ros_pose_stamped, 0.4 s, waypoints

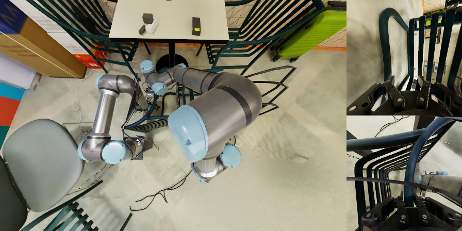R 416 149 498, -11 1 -99, 10 100 -1, 32. L 428 184 122, -20 -89 -42, -3 -42 91, 75. Camera 76 -3 1250, 23 1 -97, 2 -100 -1
right_pose: {position: {x: 0.4157, y: 0.1493, z: 0.4976}, orientation: {x: -0.049, y: -0.997, z: 0.000, w: 0.056}}
right_gripper: {position: 0.0324}
left_pose: {position: {x: 0.4281, y: 0.1841, z: 0.1220}, orientation: {x: 0.839, y: -0.065, z: -0.078, w: 0.534}}
left_gripper: {position: 0.0750}

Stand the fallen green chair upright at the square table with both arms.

right_pose: {position: {x: 0.4160, y: 0.1479, z: 0.4985}, orientation: {x: -0.048, y: -0.997, z: 0.002, w: 0.057}}
right_gripper: {position: 0.0001}
left_pose: {position: {x: 0.4279, y: 0.1840, z: 0.1216}, orientation: {x: 0.840, y: -0.065, z: -0.076, w: 0.533}}
left_gripper: {position: 0.0747}
